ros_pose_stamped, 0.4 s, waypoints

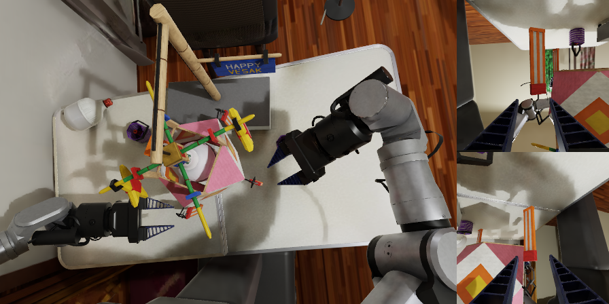R 309 -189 209, -37 66 -65, -87 -49 0, 47. L 196 88 208, 4 -94 -33, 100 3 2, 47. Camera 284 -201 903, 11 19 -98, 0 -98 -19
right_pose: {position: {x: 0.3090, y: -0.1892, z: 0.2094}, orientation: {x: -0.785, y: 0.456, z: 0.362, w: 0.213}}
right_gripper: {position: 0.0471}
left_pose: {position: {x: 0.1965, y: 0.0875, z: 0.2078}, orientation: {x: 0.574, y: 0.581, z: -0.395, w: 0.420}}
left_gripper: {position: 0.0470}

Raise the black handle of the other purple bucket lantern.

right_pose: {position: {x: 0.3270, y: -0.2066, z: 0.1892}, orientation: {x: -0.879, y: 0.392, z: 0.193, w: 0.190}}
right_gripper: {position: 0.0824}
left_pose: {position: {x: 0.2231, y: 0.1484, z: 0.1876}, orientation: {x: 0.596, y: 0.621, z: -0.277, w: 0.427}}
left_gripper: {position: 0.0000}
